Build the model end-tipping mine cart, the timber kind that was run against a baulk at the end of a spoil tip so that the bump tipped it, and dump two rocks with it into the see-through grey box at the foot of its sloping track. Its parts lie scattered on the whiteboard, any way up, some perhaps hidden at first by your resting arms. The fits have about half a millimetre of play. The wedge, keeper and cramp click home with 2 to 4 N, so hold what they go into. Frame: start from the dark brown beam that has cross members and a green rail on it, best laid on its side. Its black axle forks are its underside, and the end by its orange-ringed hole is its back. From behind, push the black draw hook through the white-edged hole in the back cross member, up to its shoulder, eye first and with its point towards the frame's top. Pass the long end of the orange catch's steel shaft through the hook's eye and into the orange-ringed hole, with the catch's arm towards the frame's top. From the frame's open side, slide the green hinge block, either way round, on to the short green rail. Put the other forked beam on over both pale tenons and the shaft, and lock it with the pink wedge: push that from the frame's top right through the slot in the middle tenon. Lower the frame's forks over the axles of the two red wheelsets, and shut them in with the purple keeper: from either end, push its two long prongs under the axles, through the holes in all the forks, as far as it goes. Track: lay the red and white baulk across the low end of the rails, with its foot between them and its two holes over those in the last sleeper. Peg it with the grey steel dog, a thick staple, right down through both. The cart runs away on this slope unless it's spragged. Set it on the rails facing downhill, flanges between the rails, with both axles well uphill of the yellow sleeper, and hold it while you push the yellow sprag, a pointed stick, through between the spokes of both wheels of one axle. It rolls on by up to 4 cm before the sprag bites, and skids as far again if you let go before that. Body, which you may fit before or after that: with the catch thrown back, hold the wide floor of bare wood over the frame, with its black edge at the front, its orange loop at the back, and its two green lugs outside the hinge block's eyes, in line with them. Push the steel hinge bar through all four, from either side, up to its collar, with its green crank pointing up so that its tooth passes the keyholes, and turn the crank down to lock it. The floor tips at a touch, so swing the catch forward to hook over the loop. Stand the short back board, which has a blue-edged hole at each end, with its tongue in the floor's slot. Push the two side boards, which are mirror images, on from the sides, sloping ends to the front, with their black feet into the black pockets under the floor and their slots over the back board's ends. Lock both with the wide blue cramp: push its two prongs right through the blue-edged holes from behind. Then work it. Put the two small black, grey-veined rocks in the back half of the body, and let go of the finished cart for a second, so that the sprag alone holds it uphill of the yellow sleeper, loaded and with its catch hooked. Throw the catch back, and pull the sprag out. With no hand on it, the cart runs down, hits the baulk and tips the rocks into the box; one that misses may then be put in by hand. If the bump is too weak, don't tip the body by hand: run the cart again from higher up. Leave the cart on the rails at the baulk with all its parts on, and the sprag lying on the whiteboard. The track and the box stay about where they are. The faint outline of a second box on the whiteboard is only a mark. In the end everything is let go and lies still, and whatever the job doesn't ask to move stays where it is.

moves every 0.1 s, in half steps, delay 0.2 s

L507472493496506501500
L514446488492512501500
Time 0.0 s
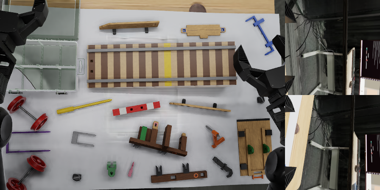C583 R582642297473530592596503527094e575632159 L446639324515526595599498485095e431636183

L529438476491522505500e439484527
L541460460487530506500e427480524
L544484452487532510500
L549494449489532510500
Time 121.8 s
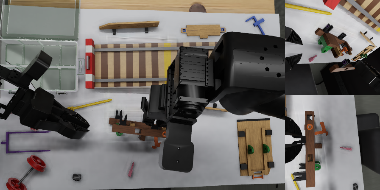C583 R521648244495596473401498514015e605577232 L479660238579542455507422438017e385599207

R491510509
R493510505502502498490
R493512505
R494512503
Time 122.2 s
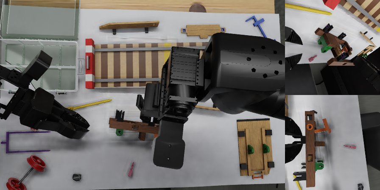C583 R520650246496597475401500516015e603577234 L479660238579542455507422438017e385599207

R496506501e493492507
Re497490506
R501498504
hold
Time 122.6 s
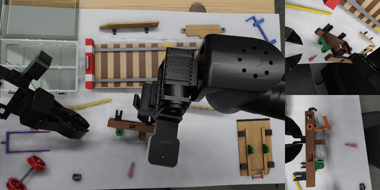C583 R519652246496597475401500516015e602577235 L479660238579542455507422438017e385599207

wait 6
R500502500502500498490
R500504500504498499490
R500508498
R500508498
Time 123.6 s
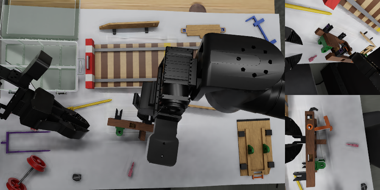C583 R519652247497597476401500516015e601577235 L479660238579542455507422438017e385599207

R502510498
R502512498
R500512498
R500512498
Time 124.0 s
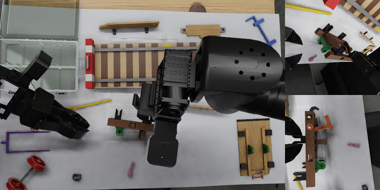C583 R519653247496597477401500515015e601577235 L479660238579542455507422438017e385599207

R502512498
R502514498
R500510498
R500504498
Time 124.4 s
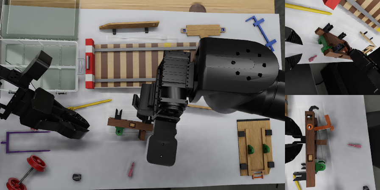C583 R519655247496597477401500515015e601578235 L479660238579542455507422438017e385599207

hold
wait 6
R500506500
R500508500
R500510500
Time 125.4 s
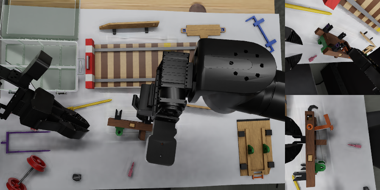C583 R519656247496597477401500515015e601578235 L479660238579542455507422438017e385599207

R500510500
R500512500
R500512500
R500510500
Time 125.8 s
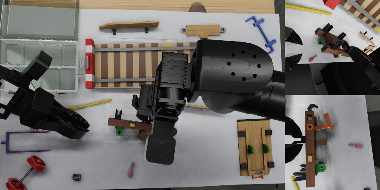C583 R519658247496597477401500515015e600579235 L479660238579542455507422438017e385599207

R500510500
R500506500
hold
hold
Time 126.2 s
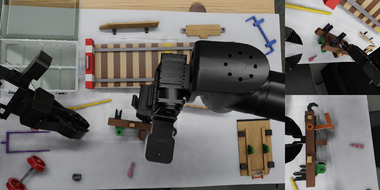C583 R519660247496597477401500515015e600579235 L479660238579542455507422438017e384598207

hold
R500502500500502498514 L478486501510508503500
R500502500500502498508 L458470500523514503500
R500488502500500500506 L453464496531520502500
R503474506 L456470490531524502500
R502466512 L462476487529526502500
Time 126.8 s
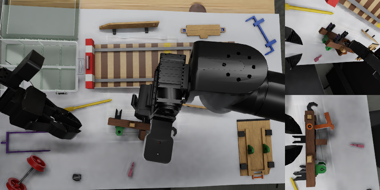C583 R519660246497597476401501516022e600579236 L472656238574549455503431428017e381593205

R500464514 L464480485527526502500
R499476508 L466482485526528500500
R501488506 L468482486526530498500
R500496502 L472484484526530498500
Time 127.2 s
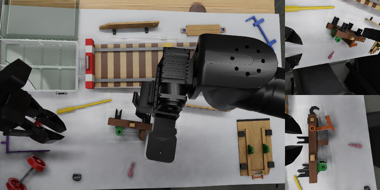C583 R519654248497597476401501516022e600577236 L463652236564561453486449415017e376585201

R500496502 L473486483524530499500
R500496502 L475488483522532497500
R500496502 L475490483522532497500
R500496502 L477492483522532497500
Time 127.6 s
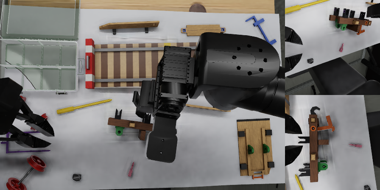C583 R519654248497597476401501516022e601577236 L458649233555568451468463413017e373582198

R500496502 L479492483522532497500
L480492485522532495500
L480492485522532495500
L482494484520532495500
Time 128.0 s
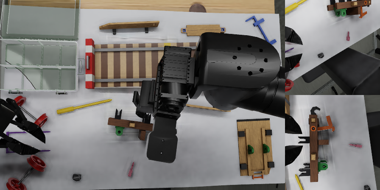C583 R519654248497597477401500516022e601577236 L453648230546575452448478417017e372579196

L483496482518534496500
L483496482518534498500
Re499490504 L484496484520534495500
Re499490504 L486496484520534495500
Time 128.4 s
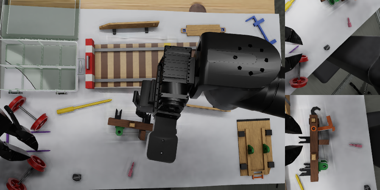C583 R519654248497597477401500516022e601577236 L449647227536580453429491430017e371577194

L484498484518534496500
L488498484518534496500
L488500486518534496500
L488500486518534496500
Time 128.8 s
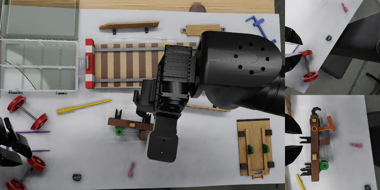C583 R519653248497597477401500516022e601576236 L446647224528586456414502449017e371576194

L488500487518534498500
L490500487518534498500
L492500485518536496500
L494500485518536496500
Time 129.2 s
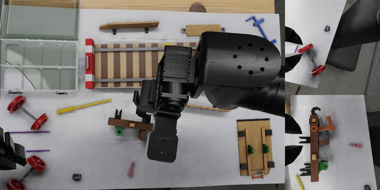C583 R519654248497597477401500516022e601576236 L444647222520590462404510473017e371576193

L494502487518534498500
L496502484518534498500
L496504484518534498500
L498504484518536498500
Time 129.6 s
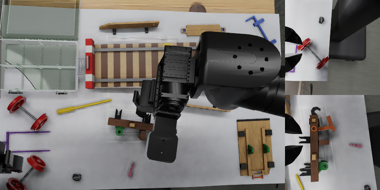C583 R519654248497597477401500516022e601576236 L442648218513594469401513500017e371575193

L498506484516536498500
L500508484516536498500
L502510484518534500500
L503512481516534500500
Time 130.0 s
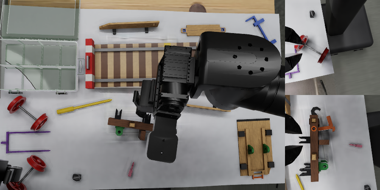C583 R519654248497597477401500516022e601576236 L440649216507598479404512526017e371575193

L503512479516536500500
L505518481516536502500
L505522479516534502500
L506516483508522501500
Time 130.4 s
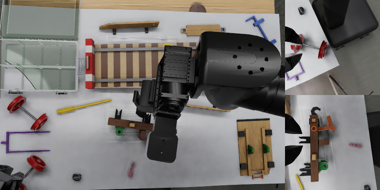C583 R519654248497597477401500516022e601576236 L440652213501600492414505550017e371577193

L506512485502512500500e504518497
L503516492502508500500
L503518492502508500500
L505514493502506500500
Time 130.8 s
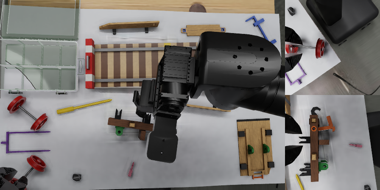C583 R519654248497597477401500516022e601576236 L440656211500600497420502560017e372579194

L505514493502506500500
L505514491502508500500
L505514491502508500500
L505508491
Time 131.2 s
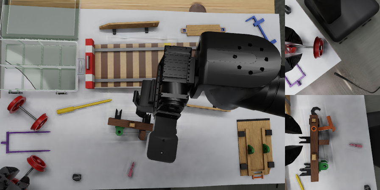C583 R519654248497597477401500516022e601576236 L441659211499600499423500563017e372581194

L503502494
L503500495
L503500495
L502500498
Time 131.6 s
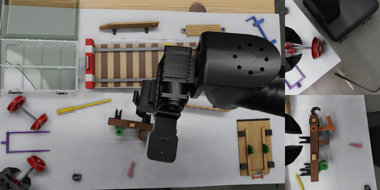C583 R519654248497597477401500516022e601576236 L441660210499600500424499565017e372582194

L502502498
L502502498
L502500498
L503500495
L502500498
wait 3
L504514497
L506526497
L503528495
L502516498
L502514498
L502516498
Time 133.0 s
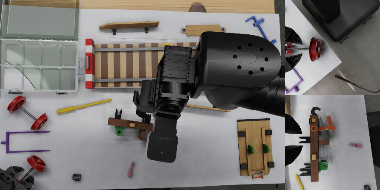C583 R519654248497597477401500516022e601576236 L442664210499600500424499565017e373584194

L502516498
L500516498
L500516498500502498500
L502512498
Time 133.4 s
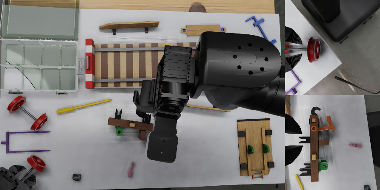C583 R519654248497597477401500516022e601576236 L442667211499600500424499565017e373585194

L500508498
L500506500500498500483
L500502500500498500483
L500502500500500500489
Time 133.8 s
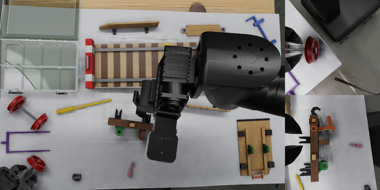C583 R519654248497597477401500516022e601576236 L442669210500600500425500566008e373586193

hold
hold
hold
hold
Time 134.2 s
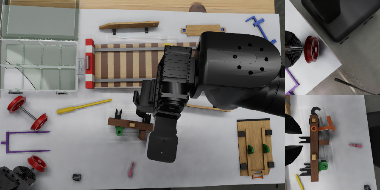C583 R519654248497597477401500516022e601576236 L442669210500600500425500566005e373585194

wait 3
L500486500
L500472500
L508450503497500496496
L518436502495500493496
L545432508490500483496
L570434509482498474496
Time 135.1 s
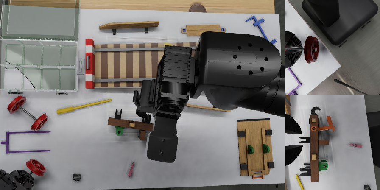C583 R519654248497597477401500516022e601576236 L444660209503600496424505565005e373584195

L575454518485492476496
L569472521485490480496
L558482514485490482496
L557492518488486484496
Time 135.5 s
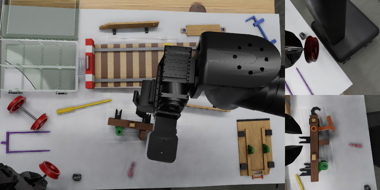C583 R519654248497597477401500516022e601576236 L458650210520597483425526560005e376586200

L564498524488480484496
L557500518488482487496
L553510521492480489496
L558520526492474487496
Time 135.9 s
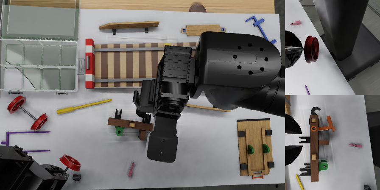C583 R519654248497597477401500516022e601576236 L470649214533592478422539549005e379591204

L545518520493478491496
L537528523497478492496
L538538527499476492496
L533538522497478494496
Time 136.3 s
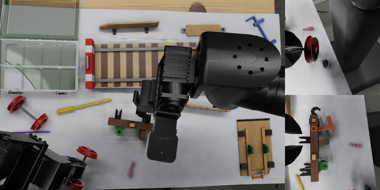C583 R519654248497597477401500516022e601576236 L480654219543588482418547534005e382596204

L522534513499484496496
L513532508499490496496
L507528505500494498496
L505524507500494498496
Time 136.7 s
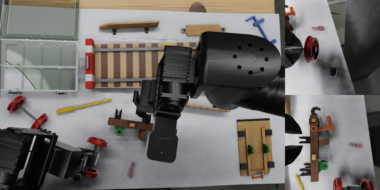C583 R519654248497597477401500516022e601576236 L485661222548587487417550524005e383600201

L505518503e507516489
L502516502e507514491
L502514502
L500514502
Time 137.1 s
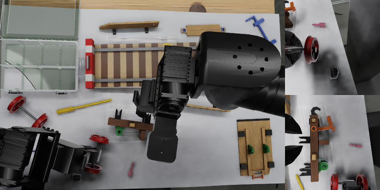C583 R519654248497597477401500516022e601576236 L486665223549586488417550522005e384602200

L502512498
L502510498
L502508498
L500504500
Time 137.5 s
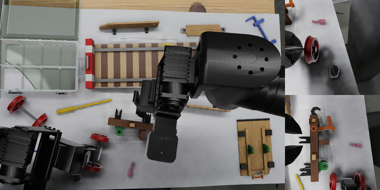C583 R519654248497597477401500516022e601576236 L486668224549586488416550522005e385604200

hold
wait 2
L502500498500498500514
L500500498500498500511
L500500498500500500509
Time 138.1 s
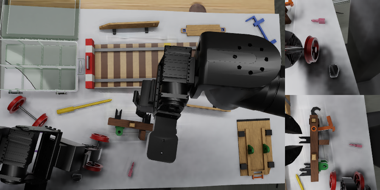C583 R519654248497597477401500516022e601576236 L486668224549586488416550522006e385604199

hold
hold
hold
hold
